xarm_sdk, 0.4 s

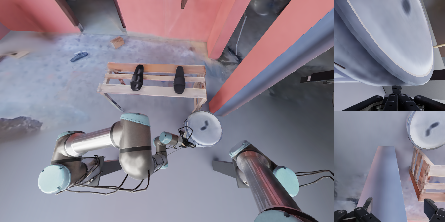R 374 -561 843, 48 1 -88, 1 100 2, 86. L 168 -213 287, -13 -77 -62, -38 -54 75, 0. Camera 104 4 1178, 38 1 -92, 1 -100 -1
right.set_servo_cartesian([374.2, -560.8, 843.1, 178.6, 28.7, 178.7])
right.set_gripper_position(832)
left.set_servo_cartesian([168.0, -213.1, 286.8, 129.5, -12.8, -19.6])
left.set_gripper_position(3)

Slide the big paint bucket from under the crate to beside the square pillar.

right.set_gripper_position(828)
left.set_servo_cartesian([173.5, -241.8, 303.3, 128.4, -13.8, -13.7])
left.set_gripper_position(1)
